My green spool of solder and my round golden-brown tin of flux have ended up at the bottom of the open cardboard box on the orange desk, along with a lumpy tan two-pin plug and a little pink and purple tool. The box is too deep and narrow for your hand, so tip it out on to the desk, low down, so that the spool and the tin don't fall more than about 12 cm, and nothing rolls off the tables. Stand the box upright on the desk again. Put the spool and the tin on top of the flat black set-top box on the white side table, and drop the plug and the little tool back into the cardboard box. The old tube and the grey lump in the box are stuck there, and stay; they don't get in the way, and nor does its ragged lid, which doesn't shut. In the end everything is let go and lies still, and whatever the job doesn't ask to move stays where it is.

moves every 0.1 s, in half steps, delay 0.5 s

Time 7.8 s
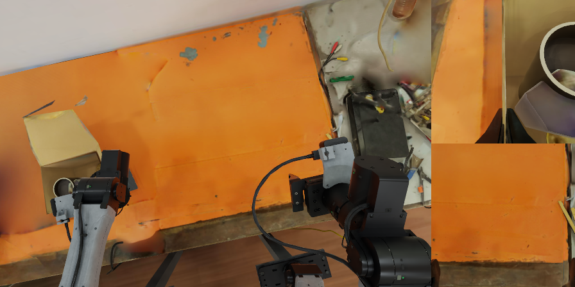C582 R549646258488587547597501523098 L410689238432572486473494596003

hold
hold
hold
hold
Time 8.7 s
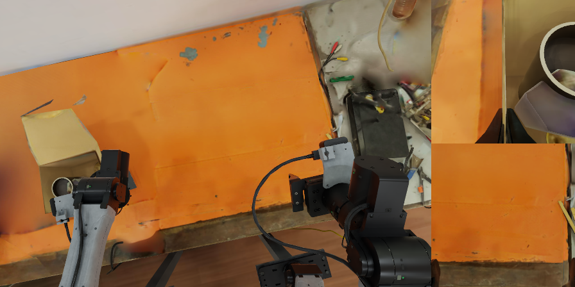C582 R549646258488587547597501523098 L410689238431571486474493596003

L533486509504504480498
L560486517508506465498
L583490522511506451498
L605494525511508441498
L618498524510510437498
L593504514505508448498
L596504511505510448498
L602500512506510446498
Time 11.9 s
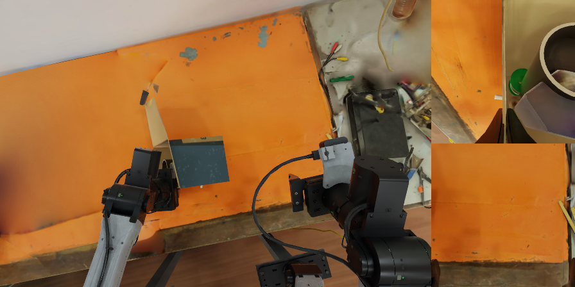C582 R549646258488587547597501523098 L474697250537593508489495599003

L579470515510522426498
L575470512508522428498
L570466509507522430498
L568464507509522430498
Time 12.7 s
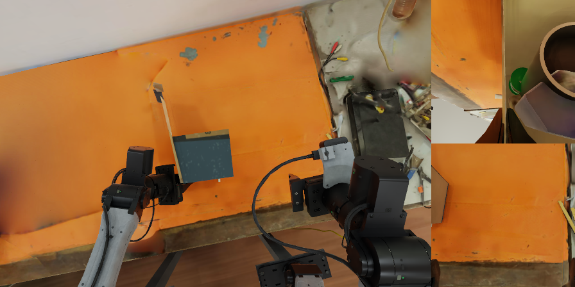C582 R549646258488587547597501523098 L481699254564576512487495599003

L569464503507526430498
L567456504507526430498
L564448506507526432498
L564440508509528430498
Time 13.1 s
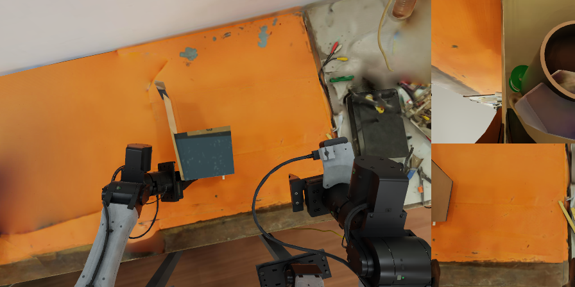C582 R549646258488587547597501523098 L484698256573568511488496599003

L564432508509528428498
L562428505509528428498
L560424505510528426498
L558420505510528426498
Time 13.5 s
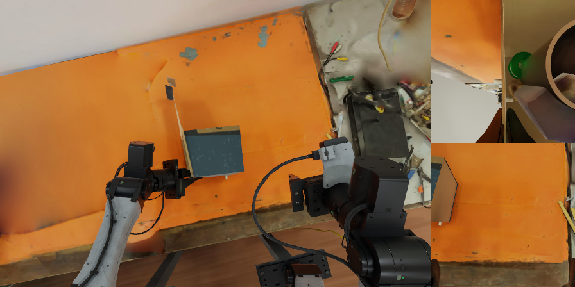C582 R549646258488587547597501523098 L487700257580560508490499600003

L557416502510528424498
L555414500510528424498
L551412499511528423498
L548412496510528424498
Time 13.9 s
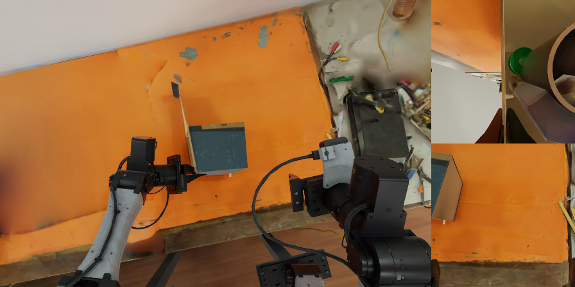C582 R549646258488587547597501523098 L489699259585553506492502600003

L542412495510526426498
L537416492509524430498
L533418489511524433498
L531420488510522437498
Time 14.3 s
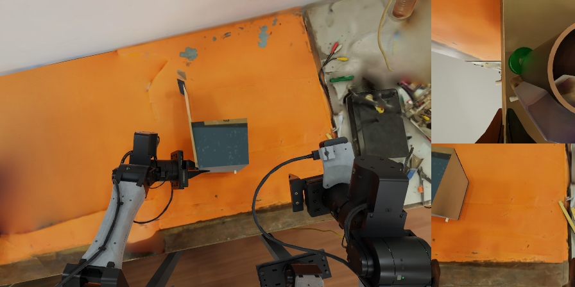C582 R549646258488587547597501523098 L493698261590544503495503600003

L529424488511522439498
L528424486511522441498
L528426486511522441498
L526426483508520442498
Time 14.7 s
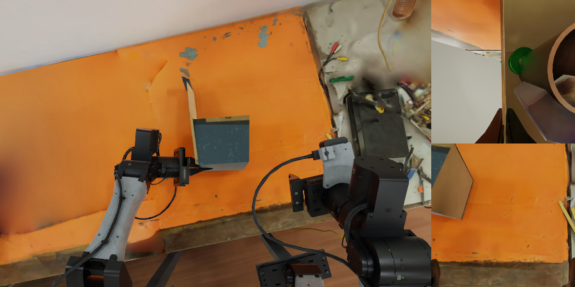C582 R549646258488587547597501523098 L494696263593537501497504600003

L523426478506518446498
L519428478503516449498
L515434477500514455498
L511442476496514460498
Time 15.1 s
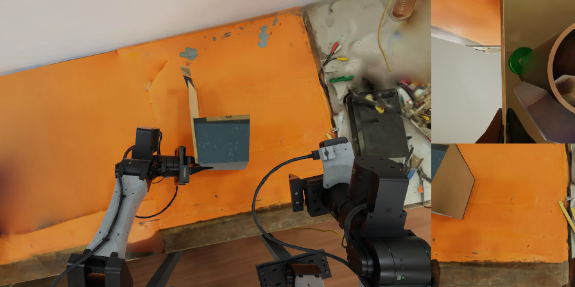C582 R549646258488587547597501523098 L495696264594534500499502600003

L509448477494512464498
L507454477493510468498
L506460483492508472498
L505466485493506476498
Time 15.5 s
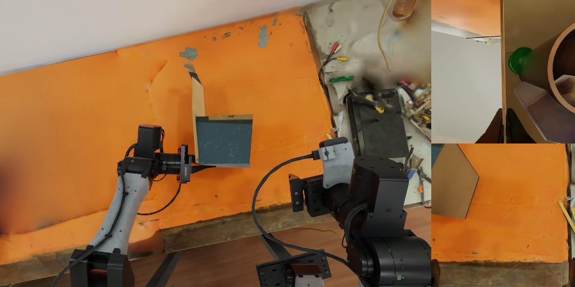C582 R549646258488587547597501523098 L497693264596527499502497600003

L503470488494506480498
L502474490495506485498
L502474492497504487498
L503474497499504487498
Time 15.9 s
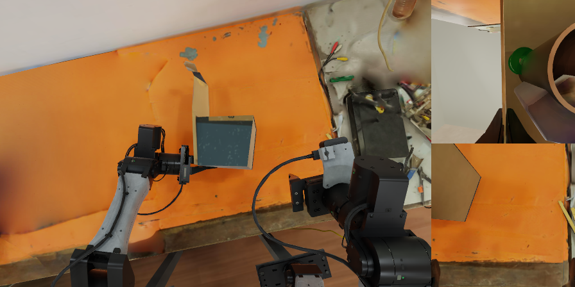C582 R549646258488587547597501523098 L497691263598520496504496600003

L502474498501504488498
L502476498503504488498
L502476498503504488498
L503478497501504488498
